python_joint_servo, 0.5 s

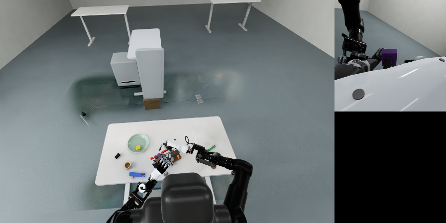R joints 78 -33 3 93 -49 -11 18, 353 65 362, -45 88 -15, 79 47 39, 39, tips -27 113 187, -32 175 207, -38 125 157, -59 130 148, -79 136 140. L joints -4 9 -48 -92 -31 -39 12, 342 87 354, 36 14 92, 55 -83 -9, 11, tips 10 122 196, 12 168 202, 23 127 151, 45 133 146, 66 138 140. Camera -45 34 1238, 65 -2 -76, -5 -100 -2
right.servo_j([1.356, -0.569, 0.060, 1.631, -0.848, -0.188, 0.306])
right.gripper.move(0.039)
right.move_thumb(-0.027, 0.113, 0.187)
right.move_index(-0.032, 0.175, 0.207)
right.move_middle(-0.038, 0.125, 0.157)
right.move_ring(-0.059, 0.130, 0.148)
right.move_little(-0.079, 0.136, 0.140)
left.servo_j([-0.073, 0.152, -0.838, -1.598, -0.540, -0.687, 0.208])
left.gripper.move(0.011)
left.move_thumb(0.010, 0.122, 0.196)
left.move_index(0.012, 0.168, 0.202)
left.move_middle(0.023, 0.127, 0.151)
left.move_ring(0.045, 0.133, 0.146)
left.move_little(0.066, 0.138, 0.140)

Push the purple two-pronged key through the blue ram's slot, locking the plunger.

right.servo_j([1.344, -0.610, 0.067, 1.591, -0.821, -0.120, 0.369])
right.gripper.move(0.045)
right.move_thumb(-0.027, 0.114, 0.187)
right.move_index(-0.032, 0.174, 0.207)
left.servo_j([-0.074, 0.159, -0.840, -1.623, -0.538, -0.667, 0.197])
left.gripper.move(0.000)
